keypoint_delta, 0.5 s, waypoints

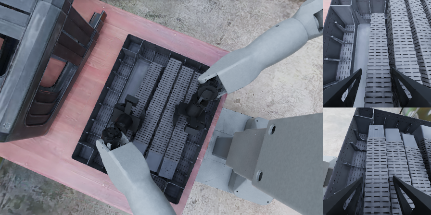R 77 884 25, -33 73 -60, -93 -16 33, 74. L -113 890 98, 26 78 57, 91 -1 -41, 74. Camera 967, -1 99 11, 100 1 0

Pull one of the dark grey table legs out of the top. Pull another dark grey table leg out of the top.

R499508500496498501505500497 L500509499497500503505500500
